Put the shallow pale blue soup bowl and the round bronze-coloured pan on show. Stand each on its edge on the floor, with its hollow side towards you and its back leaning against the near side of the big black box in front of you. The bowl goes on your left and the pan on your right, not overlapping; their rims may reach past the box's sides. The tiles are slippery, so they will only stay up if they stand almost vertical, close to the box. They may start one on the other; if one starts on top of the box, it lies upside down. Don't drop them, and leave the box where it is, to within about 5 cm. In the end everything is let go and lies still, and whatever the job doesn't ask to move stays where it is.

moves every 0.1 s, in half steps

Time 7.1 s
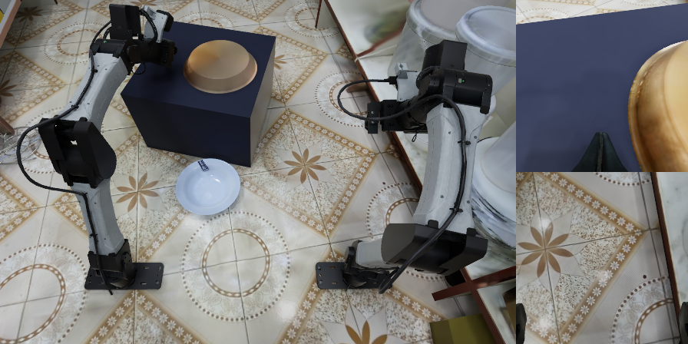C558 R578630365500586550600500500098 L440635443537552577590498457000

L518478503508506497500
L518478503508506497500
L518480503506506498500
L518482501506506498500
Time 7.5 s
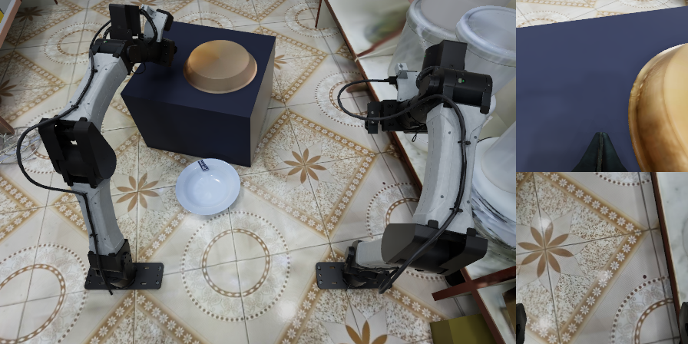C558 R578630365500586550600500500098 L440635443538551577590499457000

L518480501506506498500
L518482501506506498500
L518482501506506498500
L518482501506506498500
L518482501504506498500
L518482501504506498500
L516482501506506498500
L512488501504506500500
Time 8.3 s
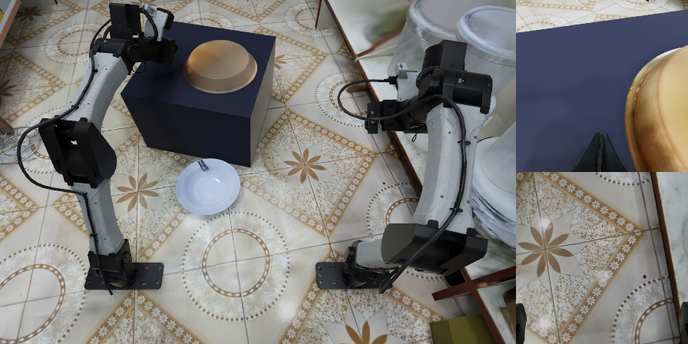C558 R578630365500586550600500500098 L440634443538550578590499456000

L512490501
L512490501
L510490501
L510490501
L510490501
L510490501
L510490501
L510492499
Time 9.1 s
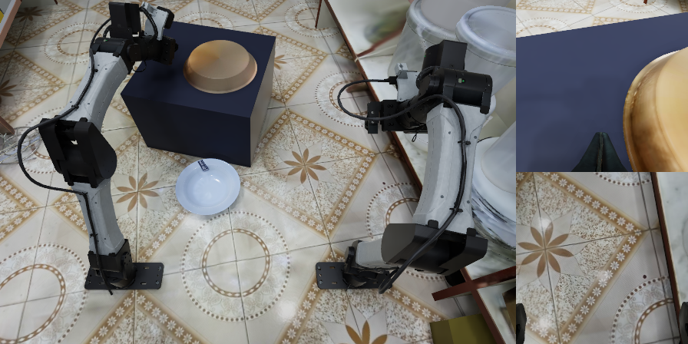C558 R578630365500586550600500500098 L441633443539549578589500455000

L508496499
L504500500
hold
hold
L504514500
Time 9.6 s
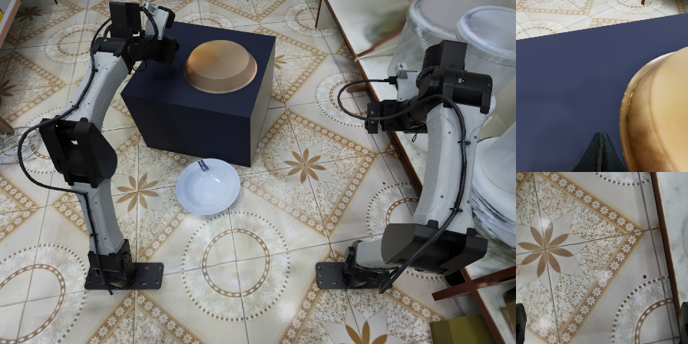C558 R578630365500586550600500500098 L442632443540549578589500454000

L508528499
L512546497
L513556489
L523532484
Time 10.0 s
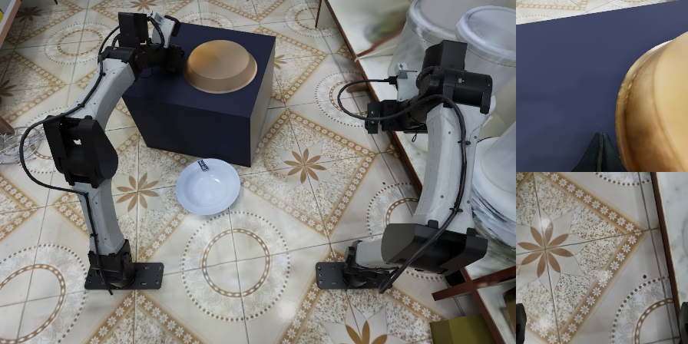C558 R578630365500586550600500500098 L444640444541550576588499453000

L533508480
L541488477
L546486475
L542486473
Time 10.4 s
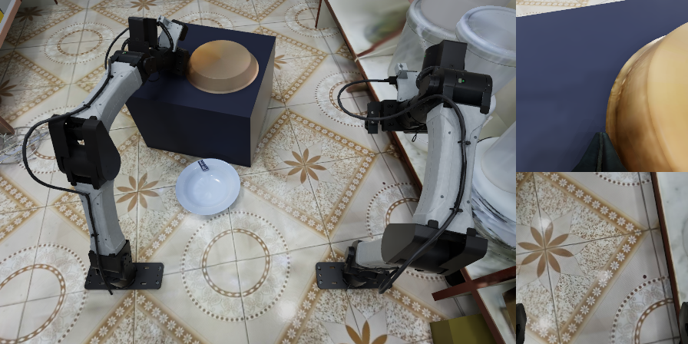C558 R578630365500586550600500500098 L448642444538550578589502455000

L550486470
L548488469500502494500
L548488469500502494500
L542488469498504494500
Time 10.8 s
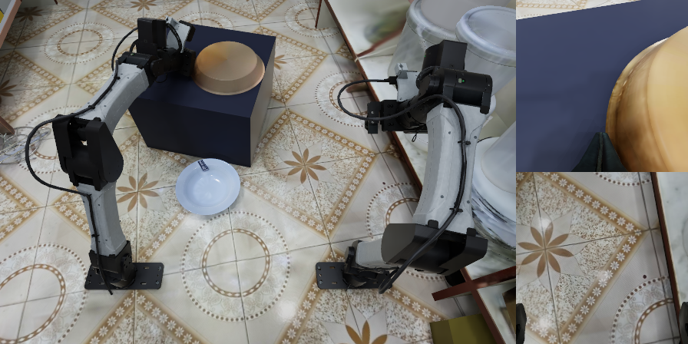C558 R578630365500586550600500500098 L452642443537549579590502456000

L540488471498504494500
L536488471498504494500
L538488471498504494500
L540488471498504494500
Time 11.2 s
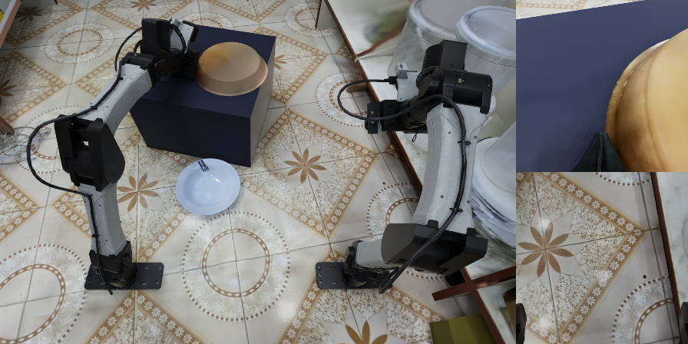C558 R578630365500586550600500500098 L455642443537549579590502457000

L544488471498506494500
L542488471498506494500
L538488471498506494500
L532488474498506494500
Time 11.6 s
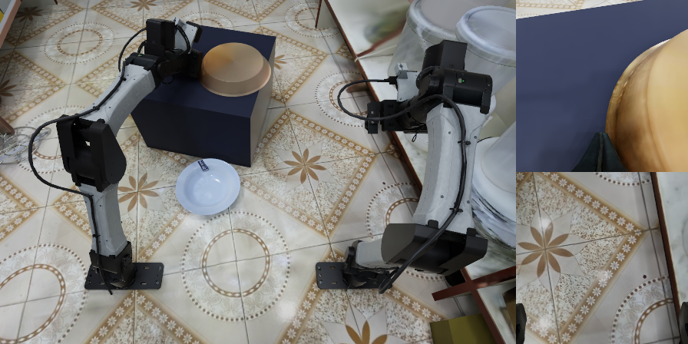C558 R578630365500586550600500500098 L457642442537549579590502457000

L528488474498506494500
L524488476500506496500
L524488476500506496500
L524488476500506496500
L524488476498506496500
L524488476498506496500
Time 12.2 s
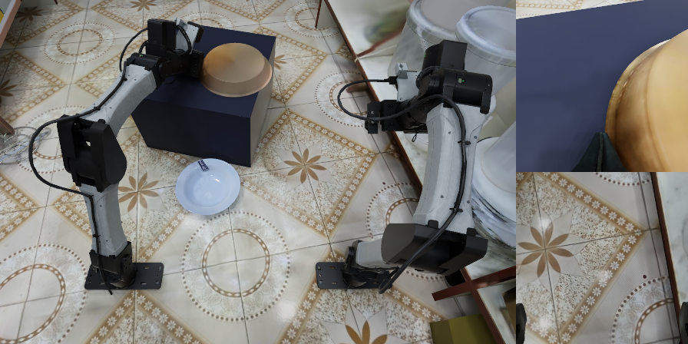C558 R578630365500586550600500500098 L458642442537549579590502457000

L520488477500506494500
L517488479500506494500
L515490479498504496500
L513490481498504496500
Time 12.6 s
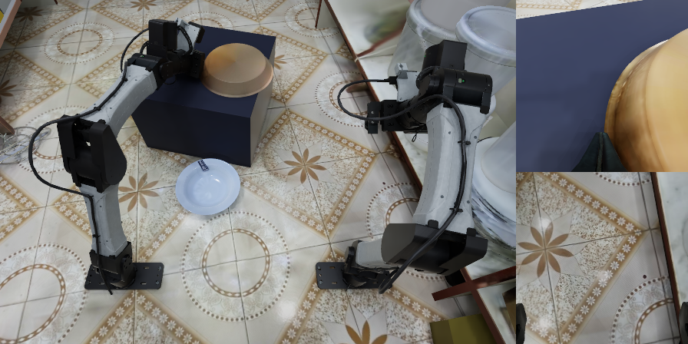C558 R578630365500586550600500500098 L459641441537549579590502456000

L513490481498504496500
L513490481498504496500
L513490481498504496500
L513490481498504496500
L513490481498504496500
L513492483500504496500
L509496489
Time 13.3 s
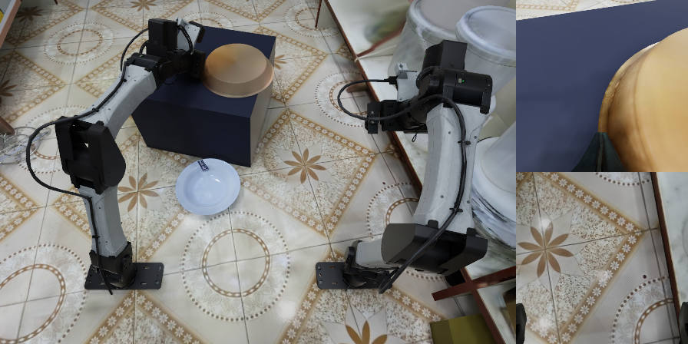C558 R578630365500586550600500500098 L460640439539549578589501455000

L506500496
L502502500
L502502500
hold
L502504500
hold
L502504500
L502504500
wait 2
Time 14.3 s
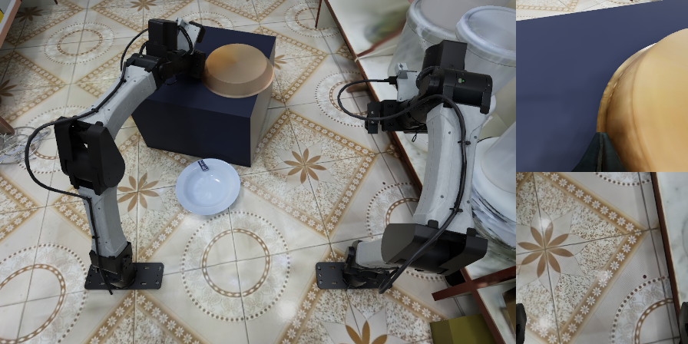C558 R578630365500586550600500500098 L460640439539549578589500455000

hold
L514504497
L522504494
L528504494
L526504494
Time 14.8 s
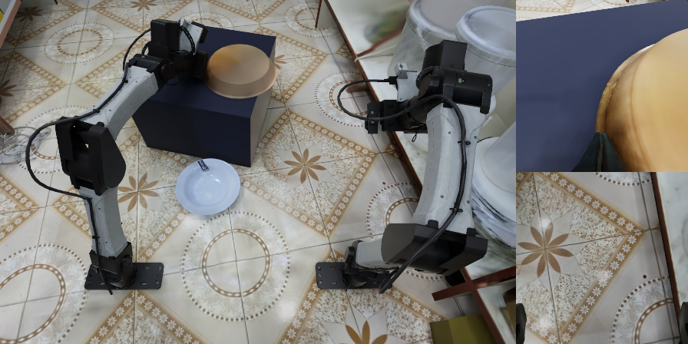C558 R578630365500586550600500500098 L463640438541548578589500454000

L520504497
L514504499
L514504501
L516504501
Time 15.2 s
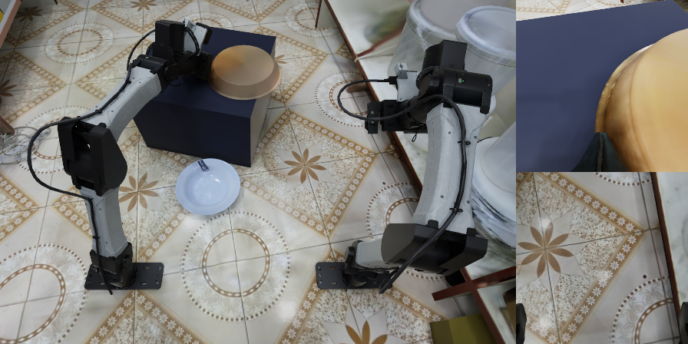C558 R578630365500586550600500500098 L466640437541548577588499453000

L516504501
L512504501
L508504503
L504504506
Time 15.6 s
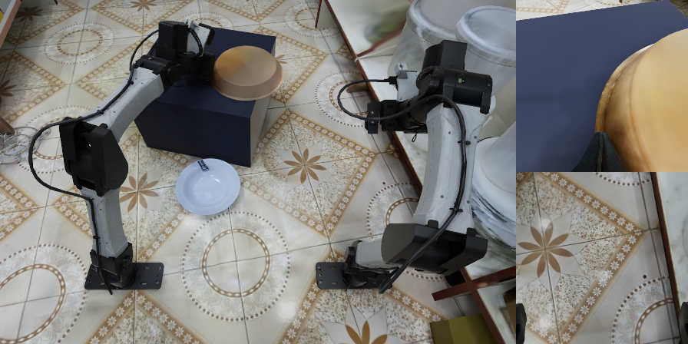C558 R578630365500586550600500500098 L467640436541548577588499453000

L502504506
L500504506
L500504506
L500504506
L500504506
L500504506
L500504506
L500504506
L500504506
L500504506
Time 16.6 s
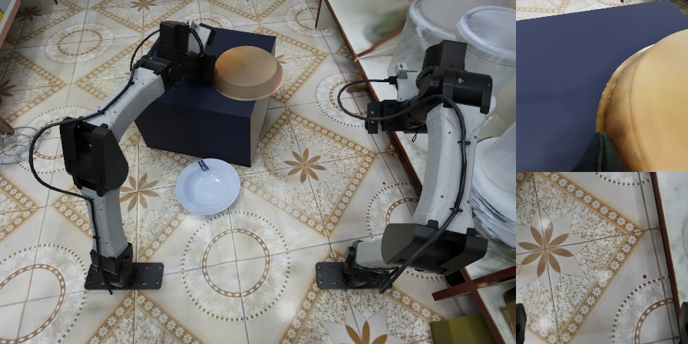C558 R578630365500586550600500500098 L468640436540548578589500454000

L500502506
L500502506
L500502506
L500502506
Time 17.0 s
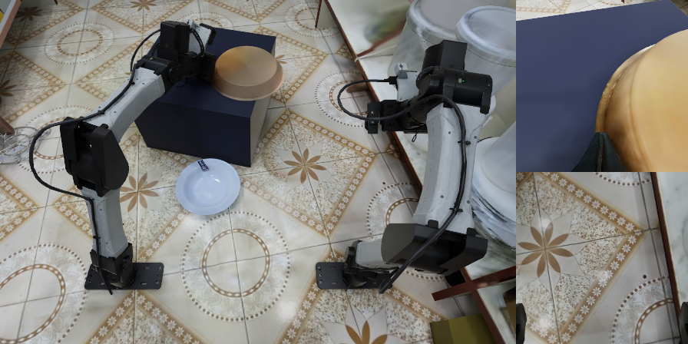C558 R578630365500586550600500500098 L468640436540549578589500454000

L474478498
L449454490
L432442473496500496537
L419426460498500494537
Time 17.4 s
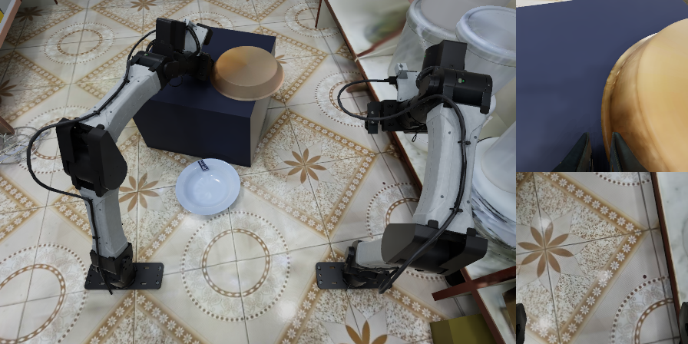C558 R578630365500586550600500500098 L464639433540554574589497454025

L427418455499500492522
L440424442499502488500
L441438430495500486500
L434452422489498485500
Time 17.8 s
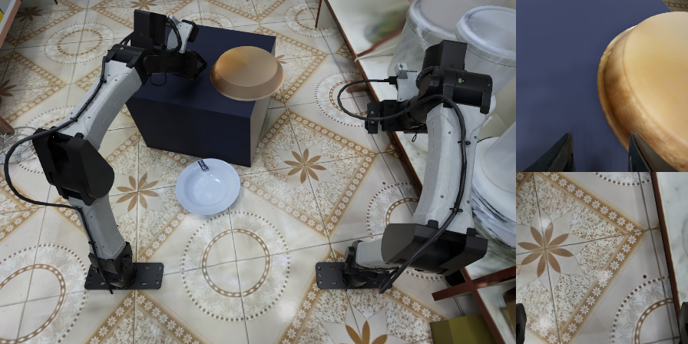C558 R578630365500586550600500500098 L459632423546557568586489450036

L442468446491494489500
L448480445489494487500
L445492436483496487500
L438494420477496486500
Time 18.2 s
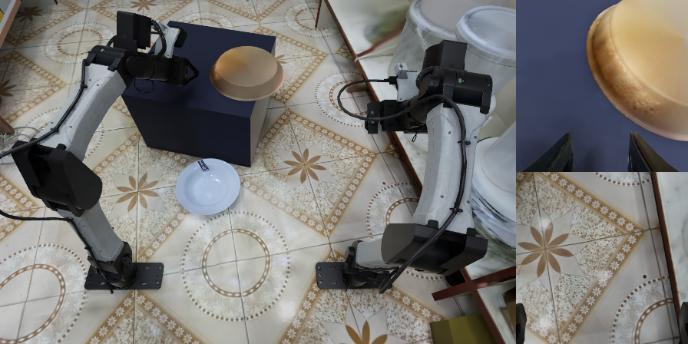C558 R578630365500586550600500500098 L455632412551561560584478451036

L448480445489494487500
L452480443489496487500
L451494433483496485500
L445502426479496485500
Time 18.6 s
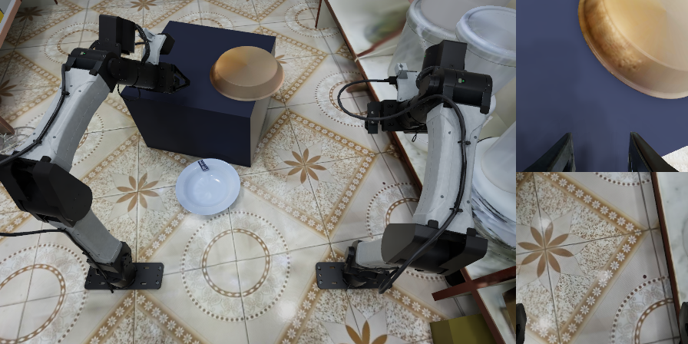C558 R578630365500586550600500500098 L451631401556564552582466454036

L447504424479496483500
L450510421479498481500
L455516431479498483500
L457528435479498483500
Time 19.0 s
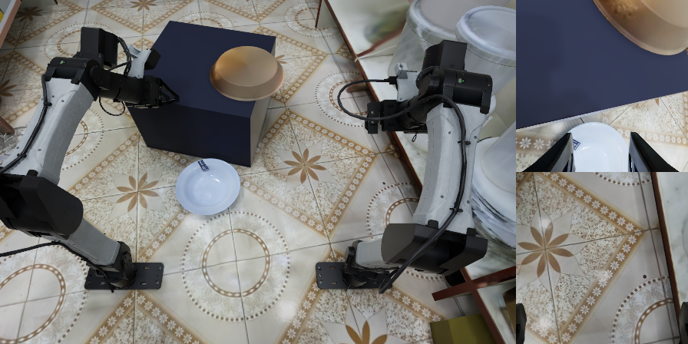C558 R578630365500586550600500500098 L446635389562566542578452460036

L457538437479500481500
L460540443479500483500
L464546448481502483500
L467552452483502483500
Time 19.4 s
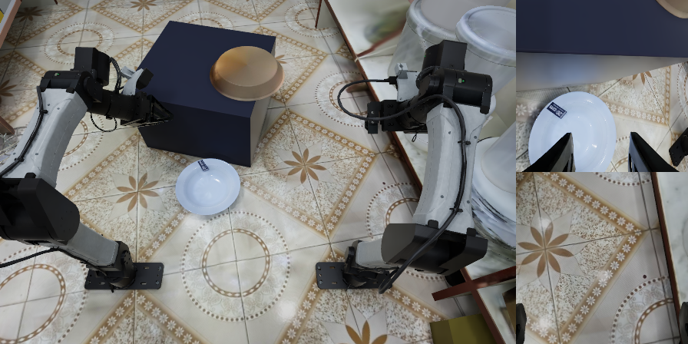C558 R578630365500586550600500500098 L442642381568566532574440468036

L466560450483502485500
L467564458485502485500
L469566462487502485500
L472572466485502485500
